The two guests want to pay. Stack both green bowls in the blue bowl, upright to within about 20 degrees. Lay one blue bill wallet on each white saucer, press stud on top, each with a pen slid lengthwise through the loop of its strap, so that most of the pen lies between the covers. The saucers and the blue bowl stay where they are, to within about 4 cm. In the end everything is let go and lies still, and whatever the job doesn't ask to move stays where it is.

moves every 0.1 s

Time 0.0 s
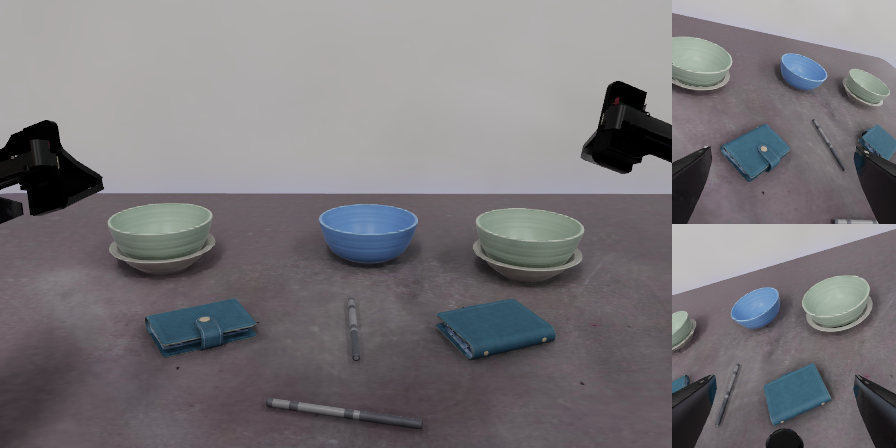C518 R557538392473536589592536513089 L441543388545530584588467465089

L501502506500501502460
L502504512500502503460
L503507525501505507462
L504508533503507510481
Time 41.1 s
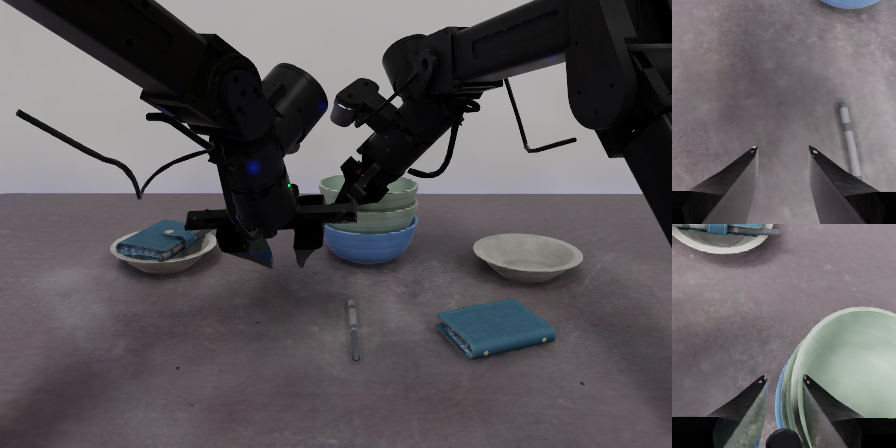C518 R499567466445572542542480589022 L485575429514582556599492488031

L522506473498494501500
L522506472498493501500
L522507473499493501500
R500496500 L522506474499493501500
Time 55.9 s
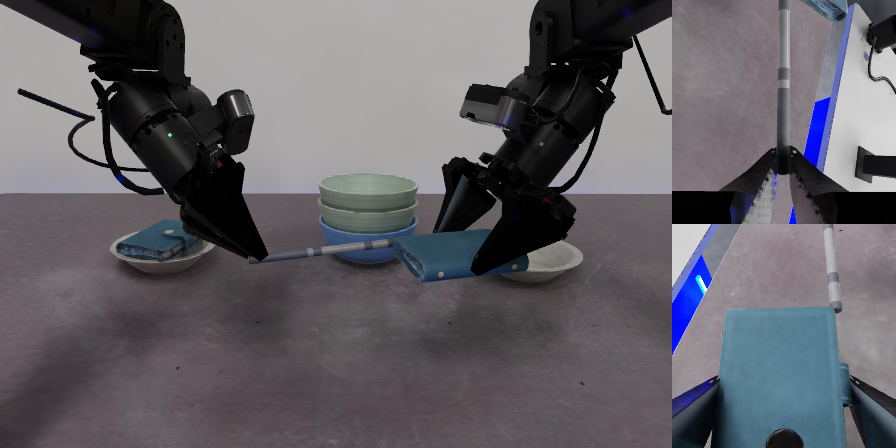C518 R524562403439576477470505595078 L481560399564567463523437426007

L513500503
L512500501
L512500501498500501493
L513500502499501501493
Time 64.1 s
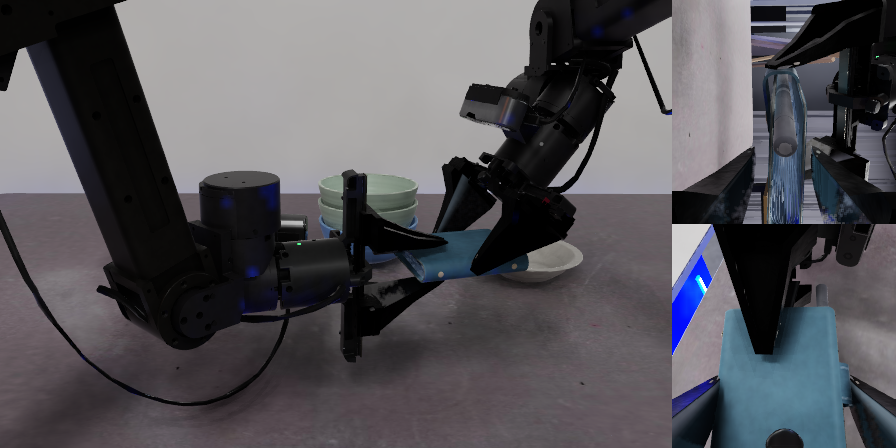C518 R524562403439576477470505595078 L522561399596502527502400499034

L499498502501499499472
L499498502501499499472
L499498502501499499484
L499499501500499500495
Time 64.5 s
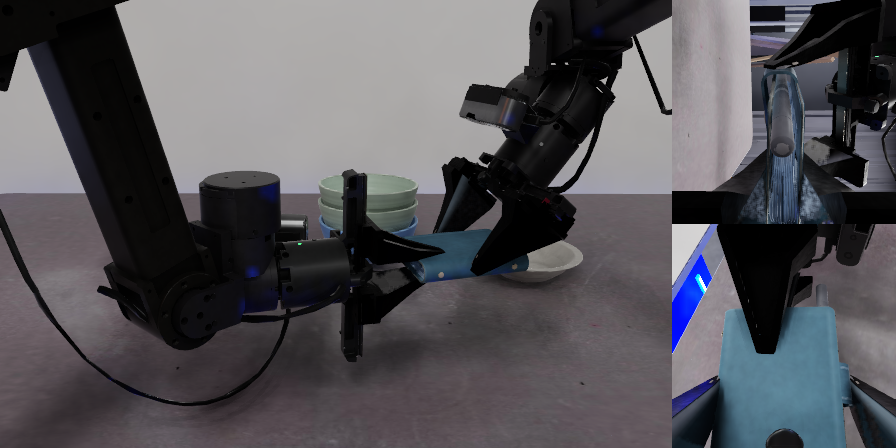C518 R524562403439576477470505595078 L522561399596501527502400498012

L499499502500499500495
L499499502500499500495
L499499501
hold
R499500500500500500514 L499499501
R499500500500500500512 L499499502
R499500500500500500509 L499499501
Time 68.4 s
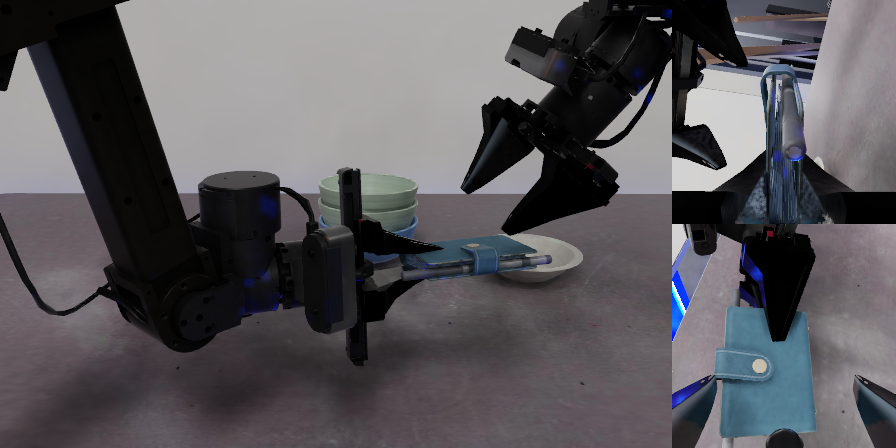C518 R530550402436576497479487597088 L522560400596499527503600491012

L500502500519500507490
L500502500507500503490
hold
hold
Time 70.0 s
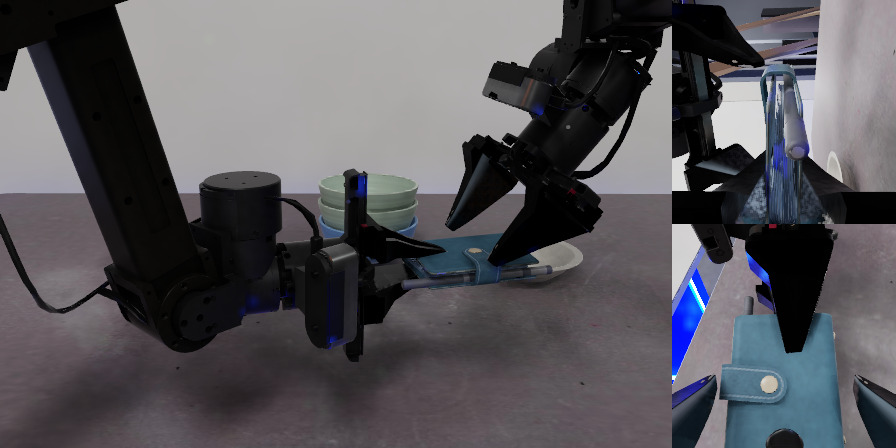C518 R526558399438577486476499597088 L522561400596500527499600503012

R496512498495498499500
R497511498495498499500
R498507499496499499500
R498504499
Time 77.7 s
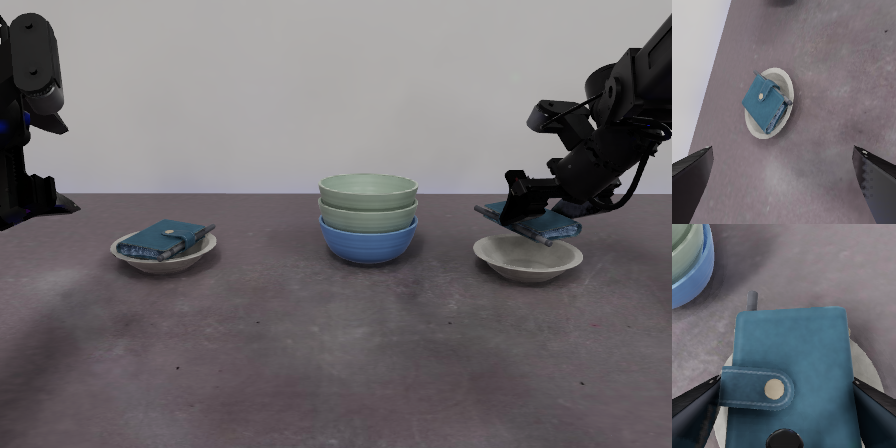C518 R558573466459572557587511549078 L433544416532558575527571434087

R500505501499500500490
R499510501498500500490
R500515501497500500490
R500516501497500500490
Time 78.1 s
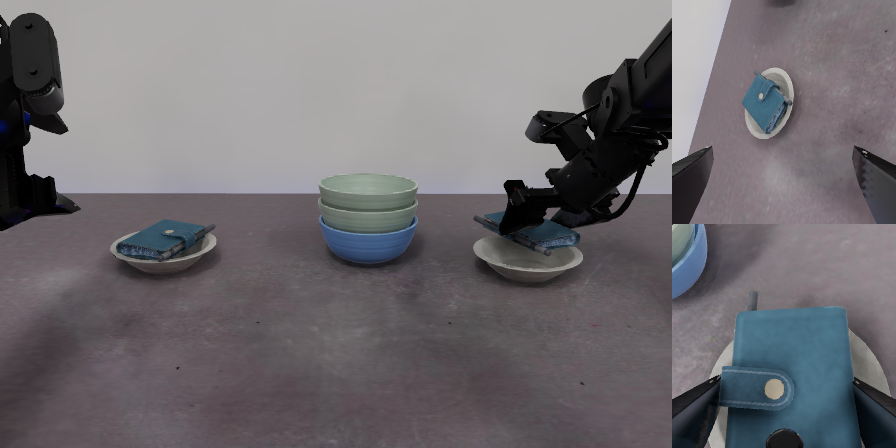C518 R558578466459573555587512548078 L433544416532558575527571434087

R500515502497500500490
R500511502
R500509501498500500490
R500506501
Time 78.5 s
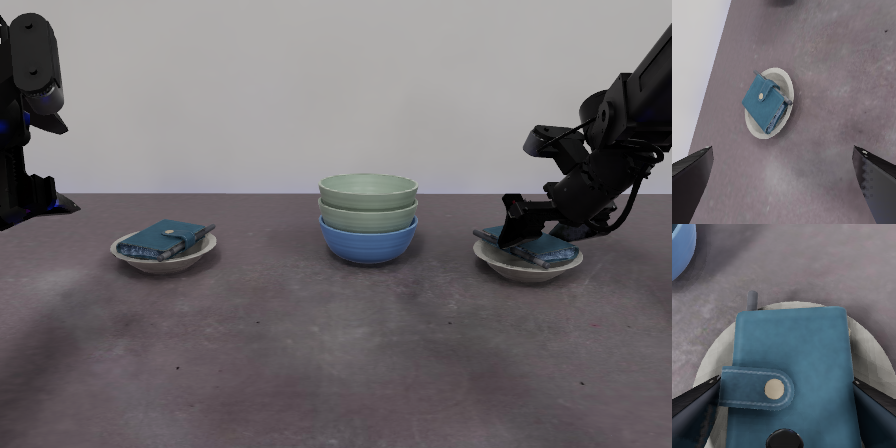C518 R558582467460575553587513548078 L433544416532558575527571434087

R500504500
R500503499
R500502499
R500502499499500500514
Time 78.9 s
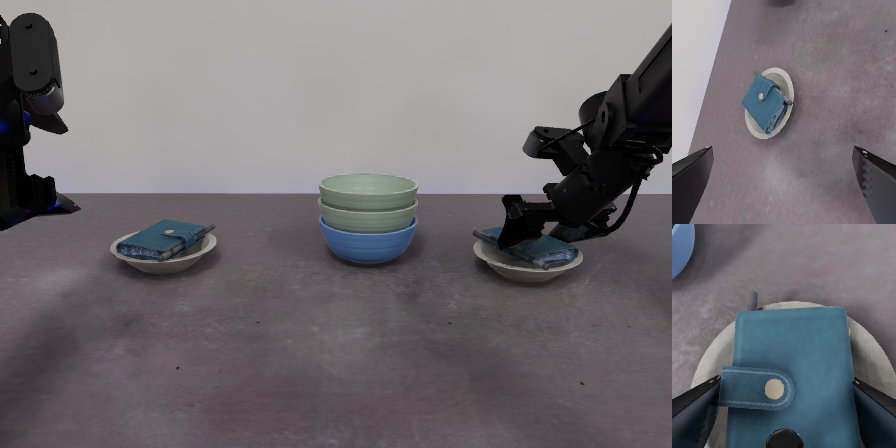C518 R558582467460575553587513548079 L433544416532558575527571434087

R500502499499500500512
R499502499499500500509
R500502499
R500497499
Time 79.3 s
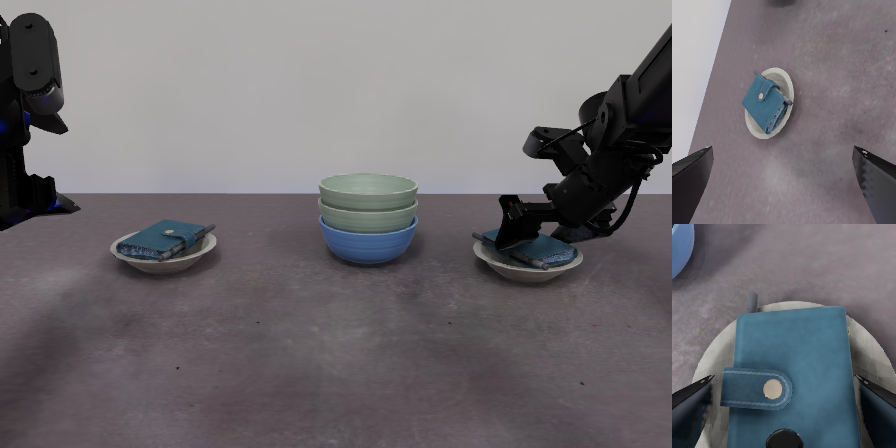C518 R558582467460575553587513548088 L433544416532558575527571434087

R500491499
R500481492500502500500
R501473486501504499500
R503469473503510498500
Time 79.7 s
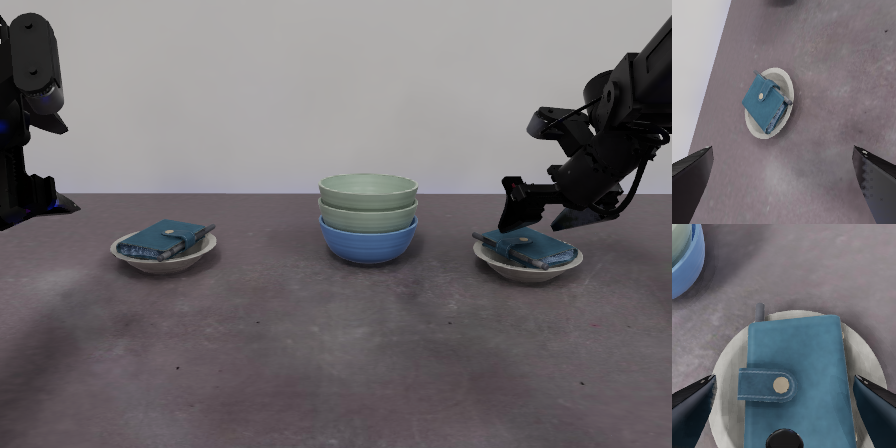C518 R559574464462574556589512544088 L433544416532558575527571434087

R504473462504515498500
R504478462505516497500
R505479467507515497500
R505482471506514498500
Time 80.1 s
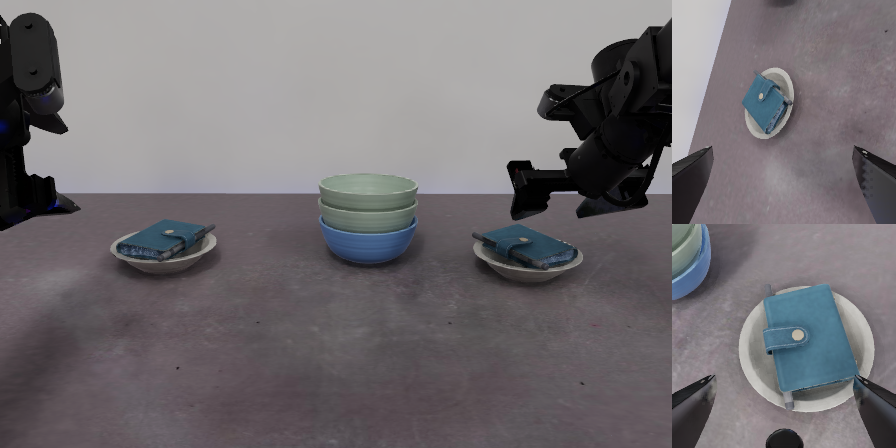C518 R560566449476571566596506528088 L433544416532558575527571434087

R505485475505512498500
R505487479504510498500
R504490482503508498500
R503492486503507499500
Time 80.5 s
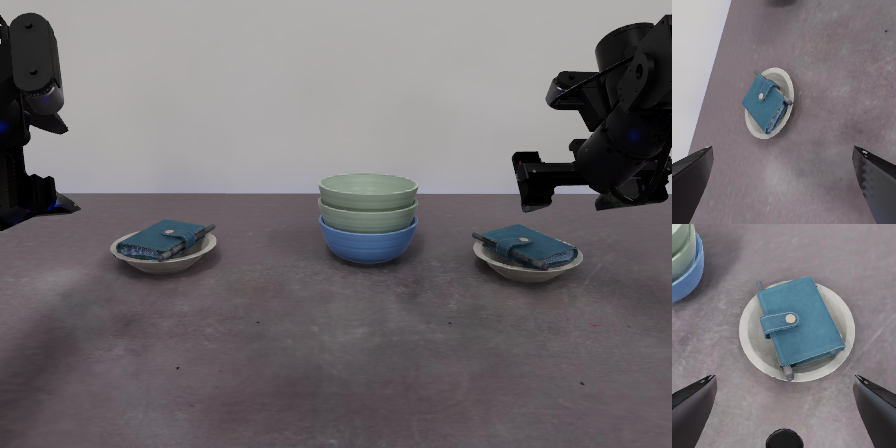C518 R561561442485568572598503518088 L433544416532558575527571434087

R502494489502506499500
R502495491502505499500
R502495492501504499500
R502496492501503499500
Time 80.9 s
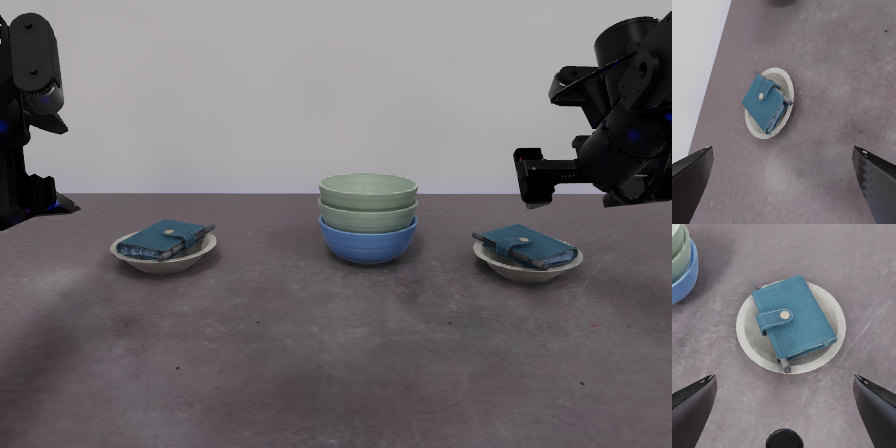C518 R562559439490567574599501512088 L433544416532558575527571434087

R502496491501503499500
R501497491501503499500
R501497493501503499500
R501498496
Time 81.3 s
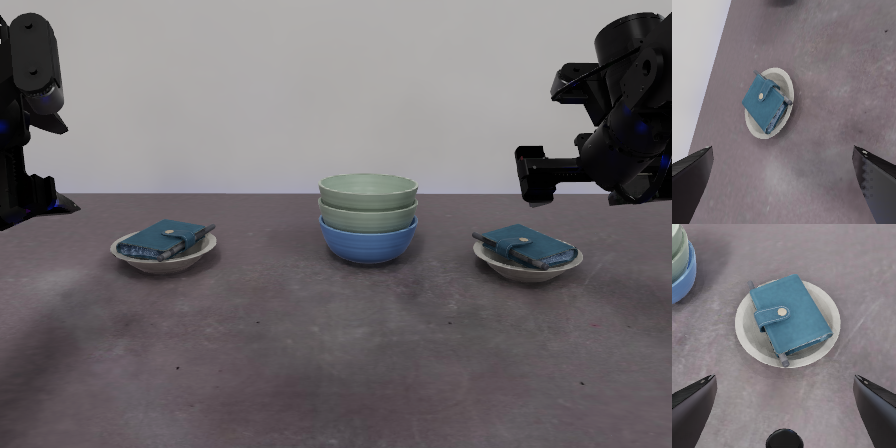C518 R562558436492566575600501509088 L433544416532558575527571434087

R501499498
hold
hold
hold
hold
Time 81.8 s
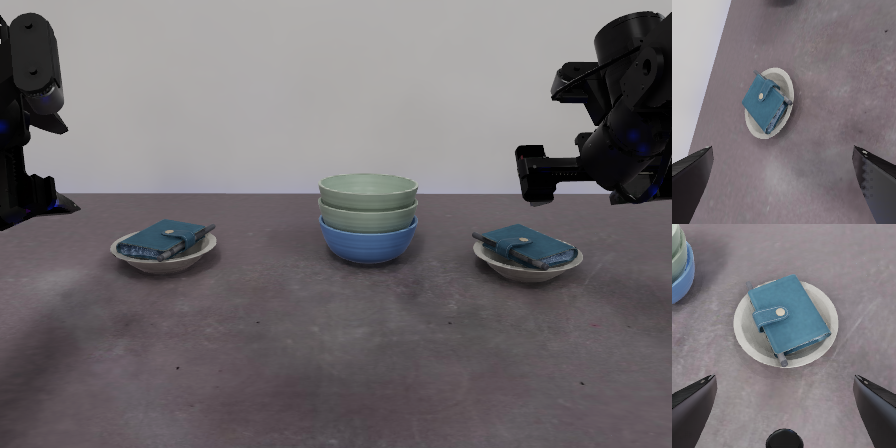C518 R562558436493566575600500509088 L433544416532558575527571434087

hold
hold
hold
hold
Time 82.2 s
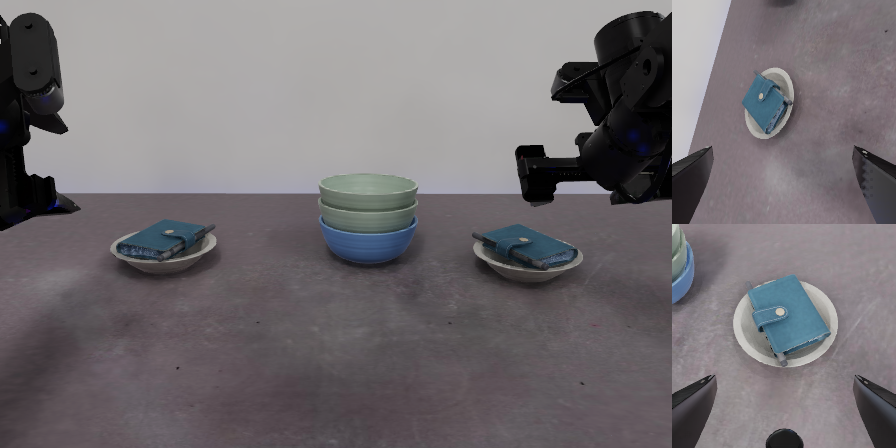C518 R562558436493566575600500509088 L433544416532558575527571434087

hold
hold
hold
hold
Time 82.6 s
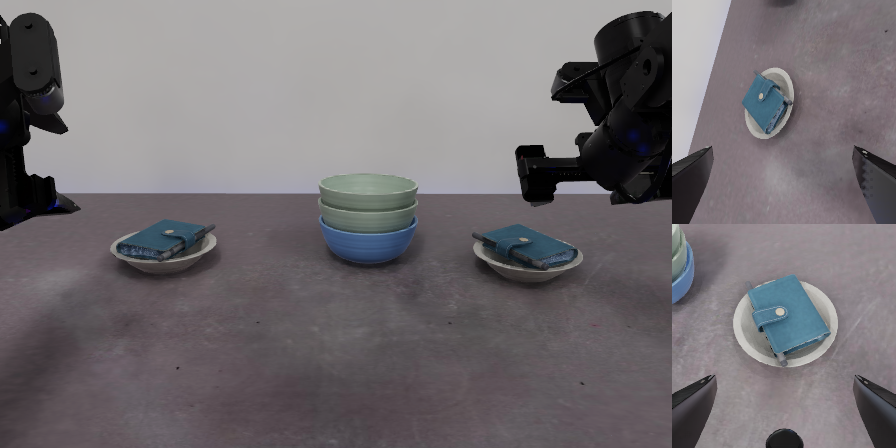C518 R562558436493566575600500509088 L433544416532558575527571434087

hold
hold
hold
hold
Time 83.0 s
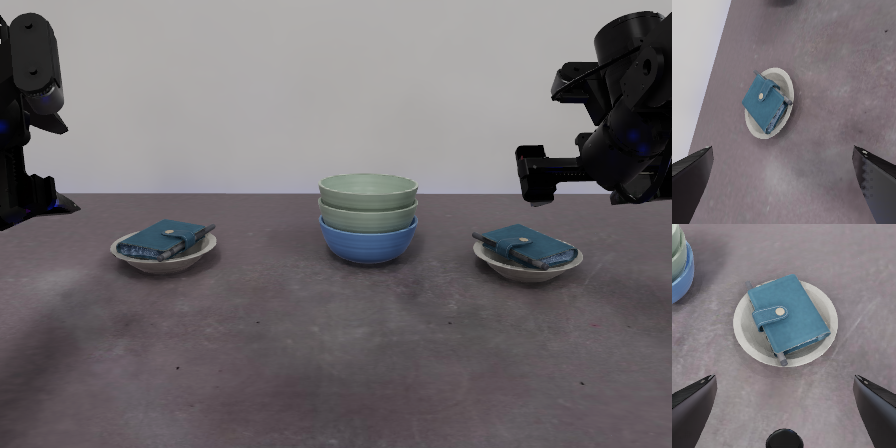C518 R562558436493566575600500509088 L433544416532558575527571434087

done
